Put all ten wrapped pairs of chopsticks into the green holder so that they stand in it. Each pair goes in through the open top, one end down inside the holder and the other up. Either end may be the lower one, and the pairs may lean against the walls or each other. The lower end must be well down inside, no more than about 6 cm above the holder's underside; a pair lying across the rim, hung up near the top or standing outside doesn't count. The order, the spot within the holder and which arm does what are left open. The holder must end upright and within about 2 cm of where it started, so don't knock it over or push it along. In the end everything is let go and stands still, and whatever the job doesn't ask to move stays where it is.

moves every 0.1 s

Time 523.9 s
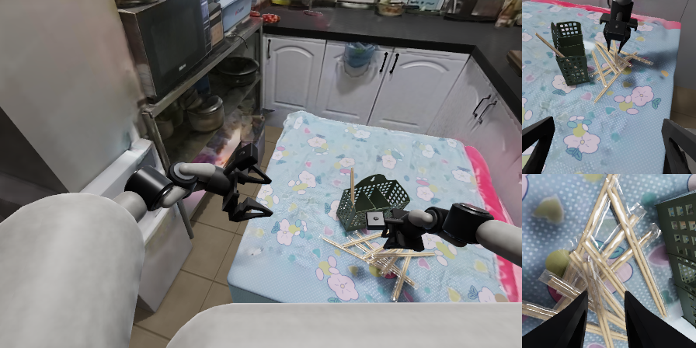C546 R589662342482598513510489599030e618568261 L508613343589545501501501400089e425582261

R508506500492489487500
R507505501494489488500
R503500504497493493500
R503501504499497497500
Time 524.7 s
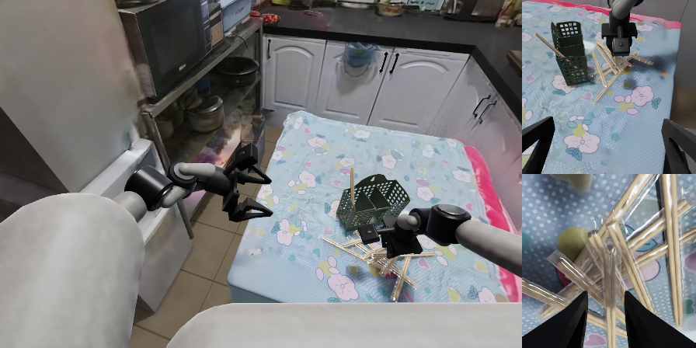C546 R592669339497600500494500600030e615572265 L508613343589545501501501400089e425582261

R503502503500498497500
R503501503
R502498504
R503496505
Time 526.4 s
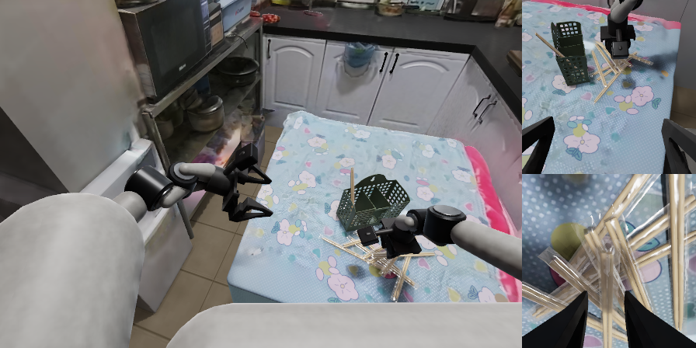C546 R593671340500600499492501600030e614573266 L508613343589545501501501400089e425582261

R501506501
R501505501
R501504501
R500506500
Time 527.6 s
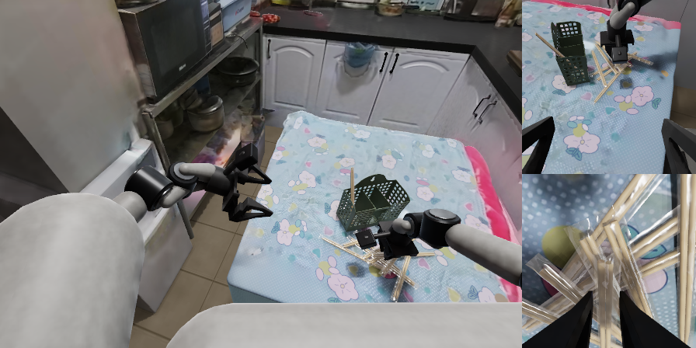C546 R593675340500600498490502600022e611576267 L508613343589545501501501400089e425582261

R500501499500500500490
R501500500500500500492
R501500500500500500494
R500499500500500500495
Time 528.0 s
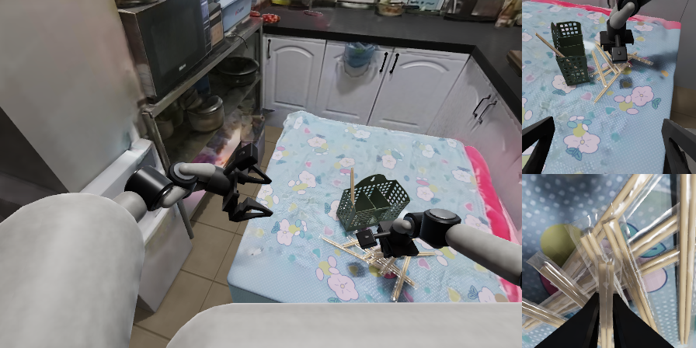C546 R593675341500600498491502600010e611576267 L508613343589545501501501400089e425582261

R499499500500500500495
R499499500501500500495
R499499500500500500505
hold
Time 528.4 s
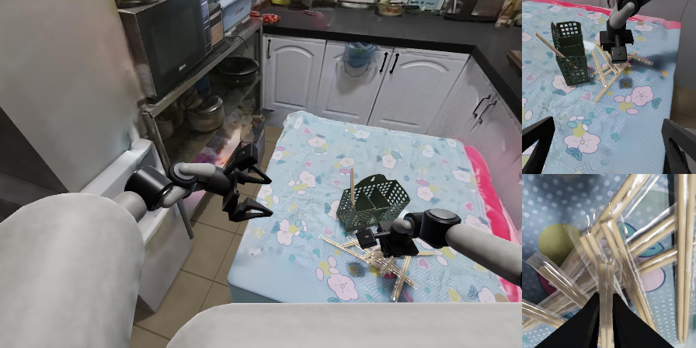C546 R593675341500600499491501600010e611576267 L508613343589545501501501400089e425582261

hold
hold
R500491500
R500483500
R498472502501502503500
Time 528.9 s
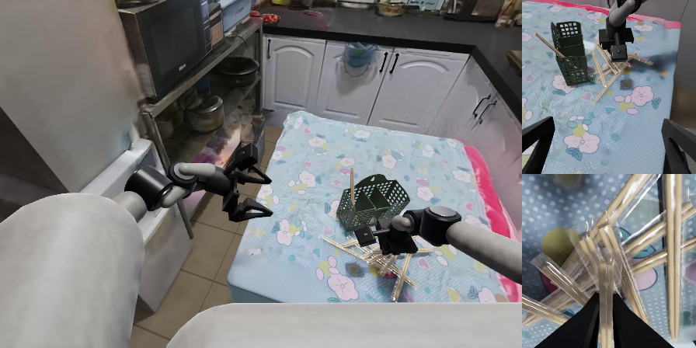C546 R591672341499600500490500600010e613574267 L508613343589545501501501400089e425582261

R500468503500504504500
R498465511502505506500
R495464515503507509500
R491465517503508510500
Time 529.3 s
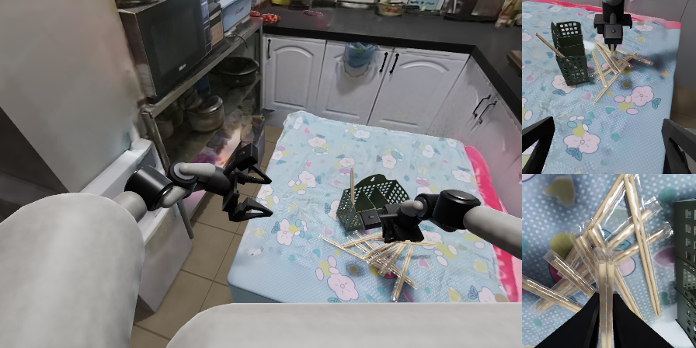C546 R589659345488599502498498600010e616568266 L508613343589545501501501400089e425582261

R490468518503508510500
R487469520503508511500
R488469521503508511500
R488469522504508512500
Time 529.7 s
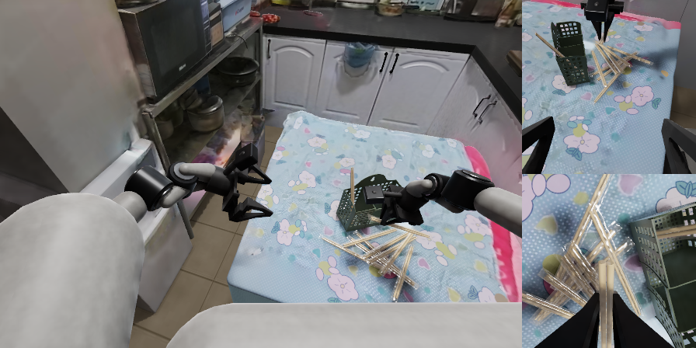C546 R585648352474596508510495599010e617566267 L508613343589545501501501400089e425582261

R486468522504509513500
R486469522504509513500
R486469521504509513500
R487468522504510513500
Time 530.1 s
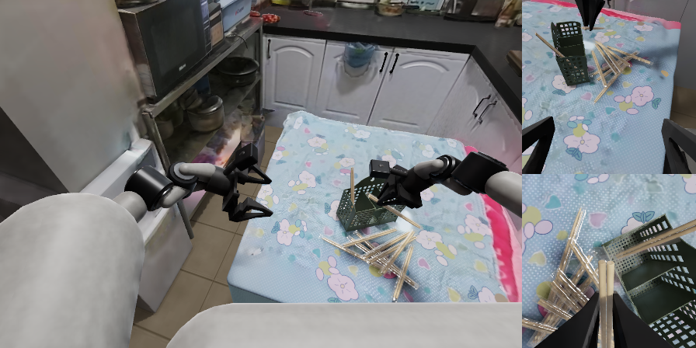C546 R581637361460590516525493597010e618566267 L508613343589545501501501400089e425582261

R486468522504510514500
R487468522504510515500
R488468522504510515500
R490470521504511516500
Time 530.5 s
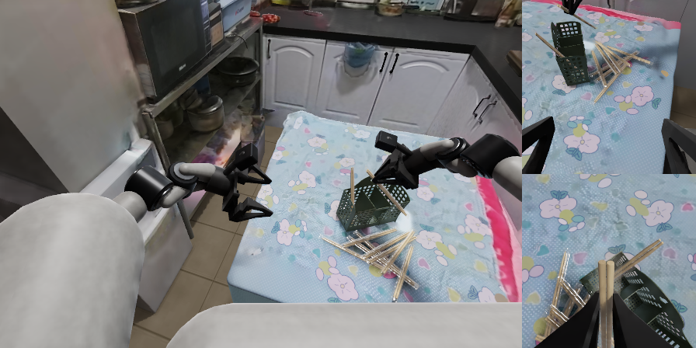C546 R576623370446579528539494592010e617567268 L508613343589545501501501400089e425582261

R490470520504511517500
R492473519504512517500
R492477517503512517500
R493481516503512517500
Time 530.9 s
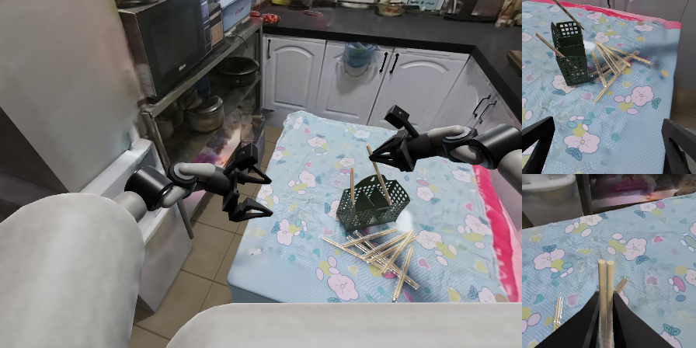C546 R573611378436563543554498584010e614572269 L508613343589545501501501400089e425582261

R494482516503512517500
R495488514503512518500
R494492513503512518500
R495510509502510515500
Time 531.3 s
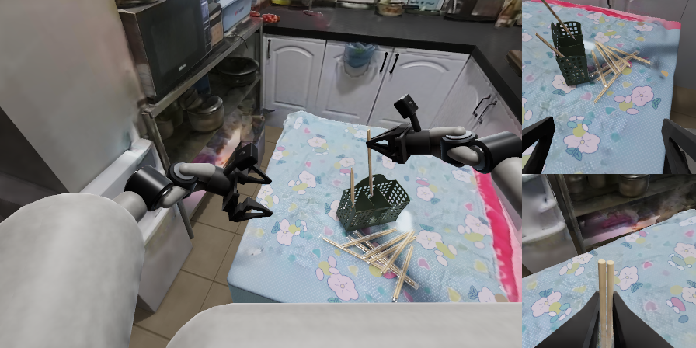C546 R571607385431546557566508574010e610580268 L508613343589545501501501400089e425582261

R495524506502507512500
R499534500500504507500
R500538495499502503500
R502534493
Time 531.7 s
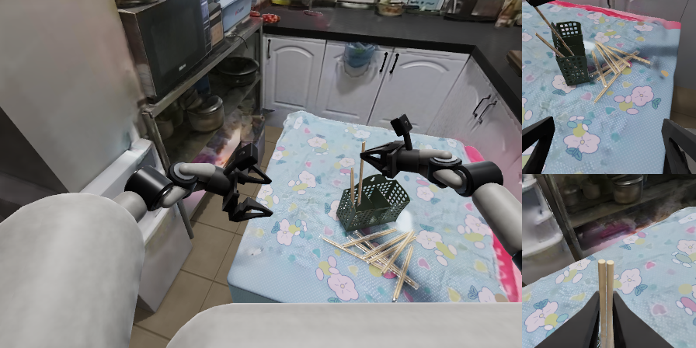C546 R571618385431539561570512571010e605587266 L508613343589545501501501400089e425582261

R503530492
R502524492
R501519493
R500515494
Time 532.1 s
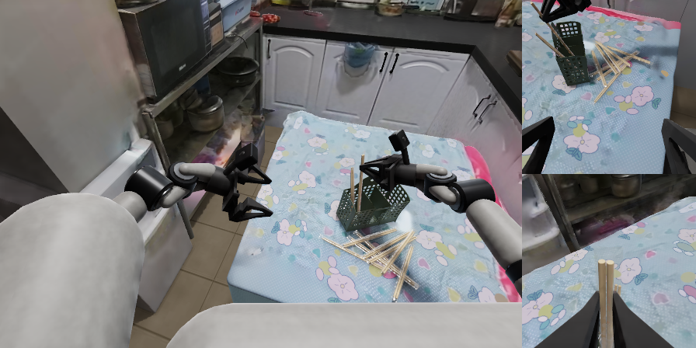C546 R572626383432539562570512570010e604589264 L508613343589545501501501400089e425582261

R499514495
R499512496
R499510496
R500509496
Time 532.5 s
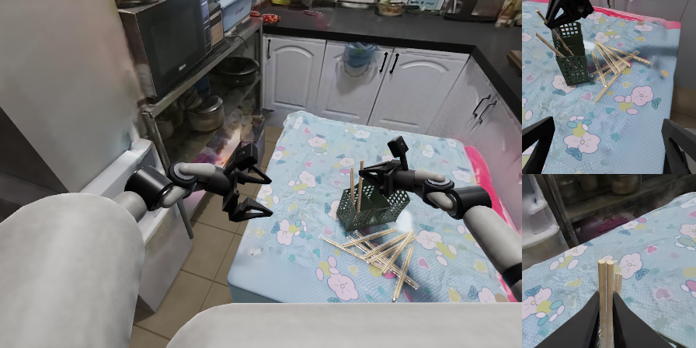C546 R573630382432539562570512570010e603590264 L508613343589545501501501400089e425582261

R500509496
R499510495
R499508496
R499506497499499500514
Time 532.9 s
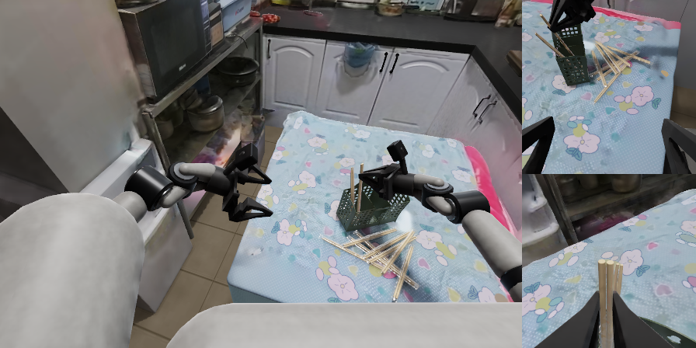C546 R573633381432539562570512570012e602591263 L508613343589545501501501400089e425582261

R499503498499499500513
R498501499500500501508e496503499
Re496503499
hold
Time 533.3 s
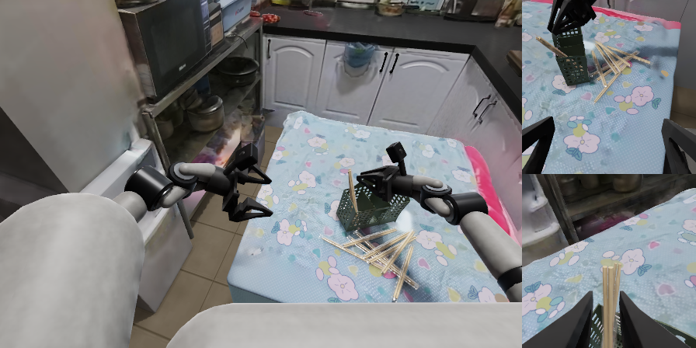C546 R573634381431539561570513570022e601591263 L508613343589545501501501400089e425582261

hold
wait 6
R508498493500499499509
R516497485500498498509
R518500480500493494506
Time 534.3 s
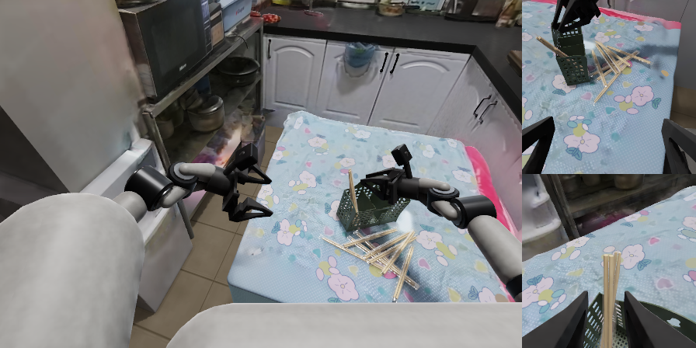C546 R576634377430540559568512572030e603591261 L508613343589545501501501400089e425582261

R517501478501488490500
R514503480502485488500
R513506481502485486500
R511508482502485487500
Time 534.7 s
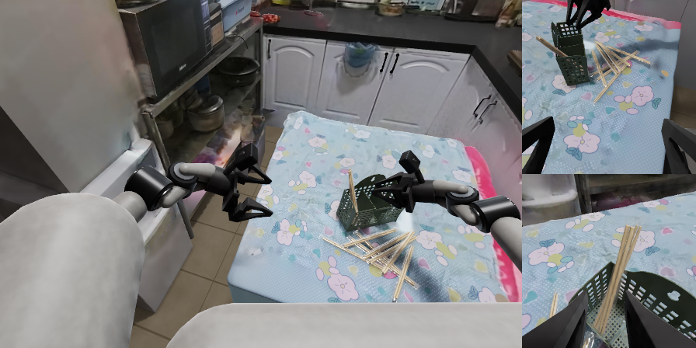C546 R581635369427550546553499585030e609586259 L508613343589545501501501400089e425582261

R510509481502485487500
R509511481502486487500
R509509482502485487500
R509511481501485487500
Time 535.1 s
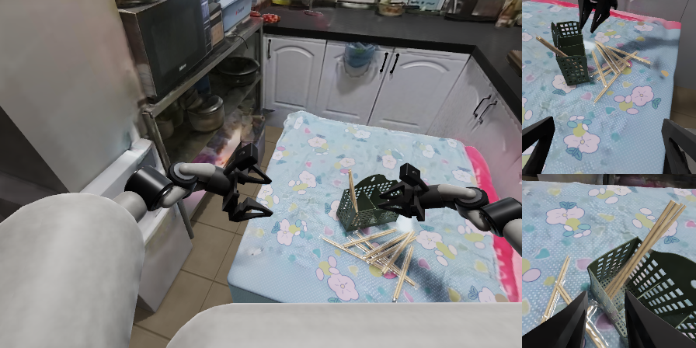C546 R584640361428561533533488594030e612582258 L508613343589545501501501400089e425582261

R509510481501485487500
R508508483502485487500
R508509483502485486500
R508509483502485487500
